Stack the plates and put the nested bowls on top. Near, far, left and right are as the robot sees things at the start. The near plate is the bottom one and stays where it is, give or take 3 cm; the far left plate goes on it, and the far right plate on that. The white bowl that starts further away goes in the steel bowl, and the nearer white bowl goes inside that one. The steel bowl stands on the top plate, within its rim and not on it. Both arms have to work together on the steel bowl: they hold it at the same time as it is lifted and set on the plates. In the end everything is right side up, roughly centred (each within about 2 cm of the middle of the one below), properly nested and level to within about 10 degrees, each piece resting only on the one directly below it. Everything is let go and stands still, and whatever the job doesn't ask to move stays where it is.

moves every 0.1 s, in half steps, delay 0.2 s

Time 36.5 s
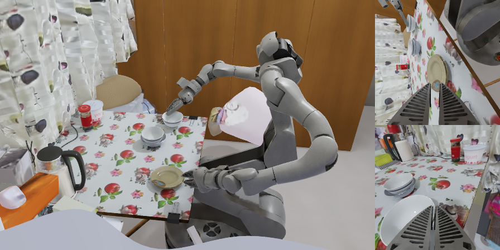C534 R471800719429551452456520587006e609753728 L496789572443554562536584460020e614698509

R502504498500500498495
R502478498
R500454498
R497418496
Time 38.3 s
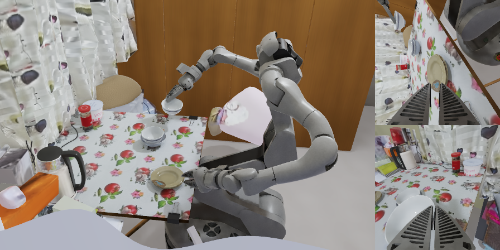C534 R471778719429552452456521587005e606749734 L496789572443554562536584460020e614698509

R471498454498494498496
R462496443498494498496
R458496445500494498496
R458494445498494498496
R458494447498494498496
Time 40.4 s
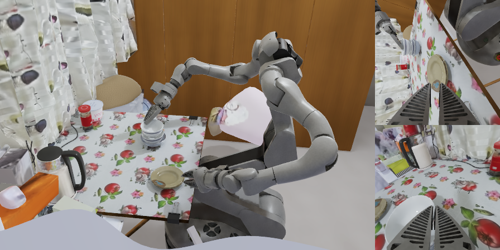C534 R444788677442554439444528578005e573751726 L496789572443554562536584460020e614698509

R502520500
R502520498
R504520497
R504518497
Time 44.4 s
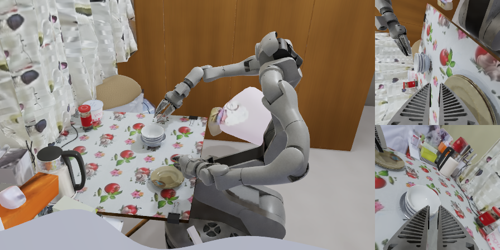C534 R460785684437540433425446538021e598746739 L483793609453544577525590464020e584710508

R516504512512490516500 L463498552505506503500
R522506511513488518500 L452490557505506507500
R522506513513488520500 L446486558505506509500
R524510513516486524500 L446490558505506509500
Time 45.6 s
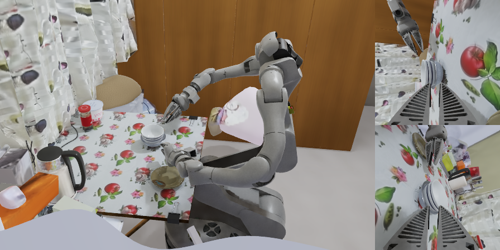C534 R470792688440534427451413500021e597746739 L469796637462534586516594470020e562729519

R492510503511488519500 L490512516
R492508501508492517500 L493512511500502502500
R492506501506492515500 L493508511
R496508503506494511500 L493508509502502500500
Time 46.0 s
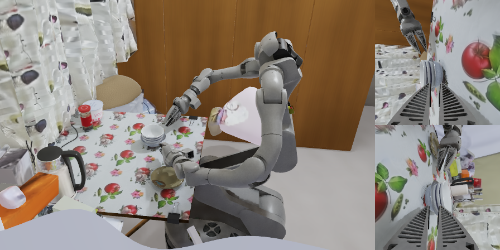C534 R471797688443532425467407485021e591748736 L467798641462532587513595471020e558733522

R494506503506494511500e489490510 L495510509
R496510501507494509500e492488513 L495510507500502502500
R490508512510496511500 L495508509
R493504509505498507500 L497504505
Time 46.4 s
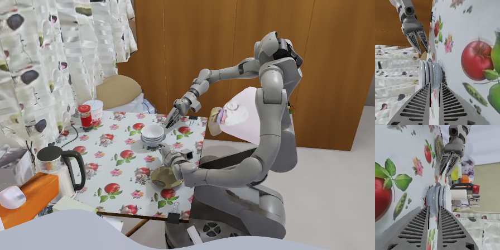C534 R471800687444531423475405480021e588748736 L466800643463531588513595471020e557734524

R495504507503498506500 L499504504
R495510505505496507500 L497508506500502500500
R493506505505498505500 L499508504
R491500507e500490512
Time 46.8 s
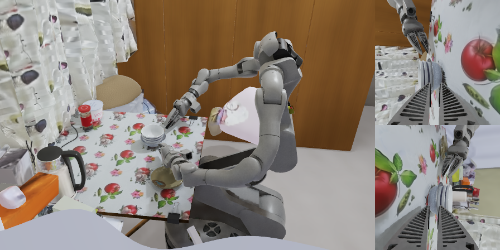C534 R471801687445530422481405476021e587747737 L465801644464531588513595471020e556735525

R495500505e502490512
R491494509
R493494505
R494494503
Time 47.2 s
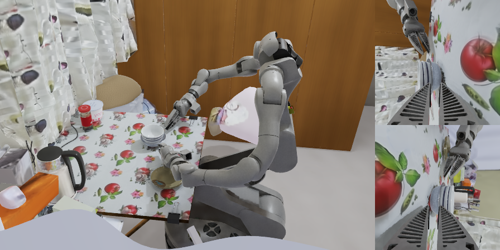C534 R471802688445531422481405475021e587746738 L465801644464531588512595472020e555735526

R496498503
R496498503
hold
hold
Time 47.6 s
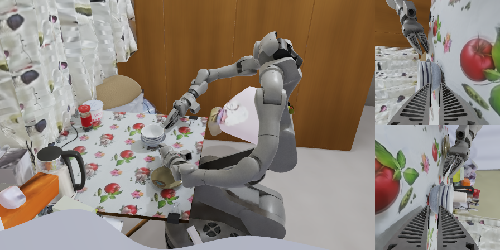C534 R471801688445531422482405475021e587746738 L465802644464531588512595471020e555735526

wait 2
R490504487 L492500517
R480508473 L484502532
R475506467 L479502535
R475504469 L476502534
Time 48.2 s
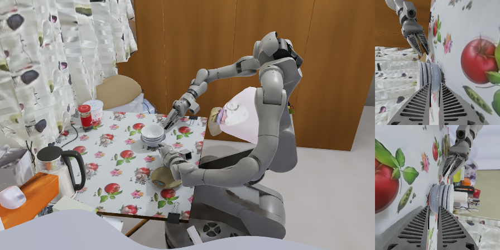C534 R469802687445531423482405475021e586747737 L465802646465531588512595471020e554736527

R480504475 L480502527
R485502478 L483500521
R490502485500500500489 L486500512500500502489
R493502491500500500489 L489502508500500502489
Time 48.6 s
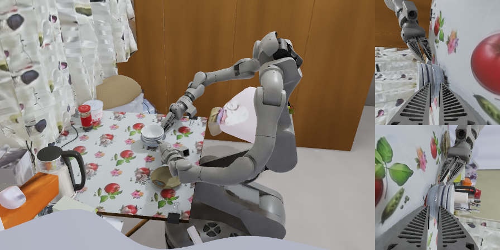C534 R465803681445531423482405475021e583749734 L462803653465531588512595472020e551739531

R495500497500500500486 L492500503500498500485
R498502498500500500493 L498498500500500500492
hold
hold
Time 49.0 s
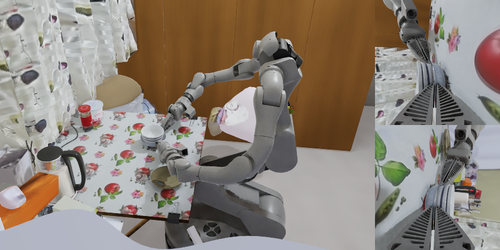C534 R464803680445531423482405475003e582749734 L461803654465531588512595471003e550740532

hold
R502486500 L498484500
R502472500 L498470500
R502454500 L498452500
R504448499 L500446500
R504452499 L502450500
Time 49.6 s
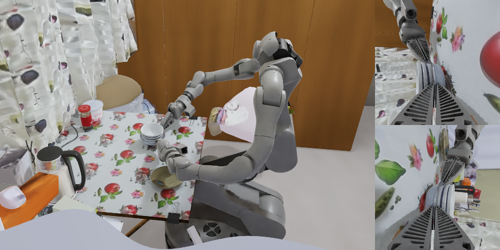C534 R463800680445531423482405475003e583749734 L461799654465531588512595471003e550739531

R506462499e515484522 L502458500
R504478499e510488517 L502476500
R502492500 L500490500
hold
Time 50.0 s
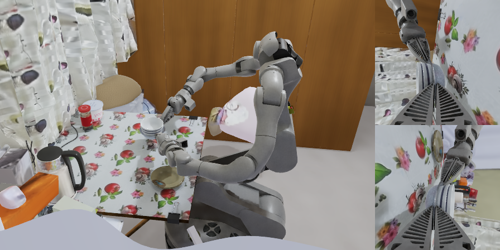C534 R464791680445531423482405475003e585747737 L461791654465531588511595471003e551737529

L498496500
L498496500
L498496500
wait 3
R509500475500498500498 L509498475500496500498
R515500449500494500498 L517500449500494500498
R519504435500492500498 L525506434500492500498
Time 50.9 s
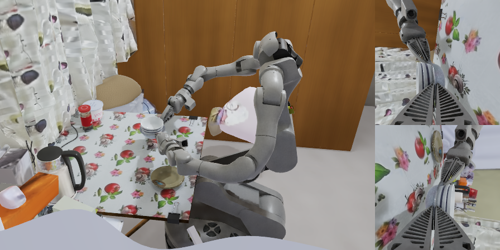C534 R464790678445531422482405475003e586747738 L461790653464531588512595471002e554736527

R519504431500492500498 L526508430500492498498
R519504433500492500498 L527510434500492498498
R519504435500492500498 L527510434498492498498
R519504433500492500498 L529510431498492498498
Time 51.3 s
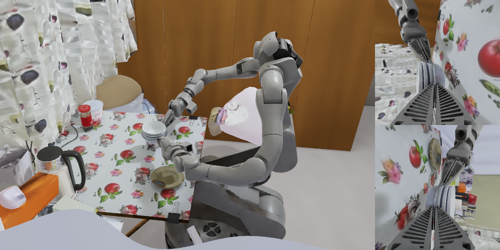C534 R467790666448530420484405474003e587748736 L465789641460530587513595473002e561731521

R519504431500492500498 L530510429500492498498
R521506430502492500498 L530512429500492498498
R521506430502492500498 L530512429500492498498
R519506433500492500498 L531512431500492498498
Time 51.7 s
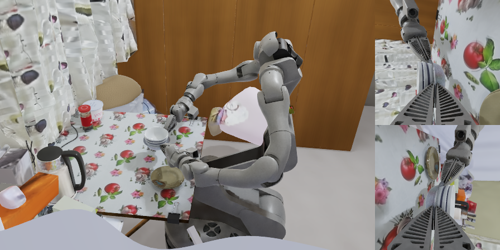C534 R471790651453530417485405474003e587751731 L470789626455530584514595473002e571723514

R517506433502492500498 L531512431498492498498
R517504431502492500498 L528510429498492498498
R515502431502492500498 L529512431500492498498
R517504431502492500498 L531514431500494498498
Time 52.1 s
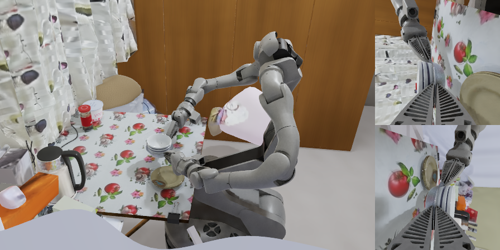C534 R475790637458530414486405474003e587754727 L475789612450530581515595474002e579716510

R519504431502492502498 L534512429500494498498
R519504431502492502498 L533512431500492498498
R517504431502492500498 L535514430499492496498
R517502431502492500498 L533512431499492496498
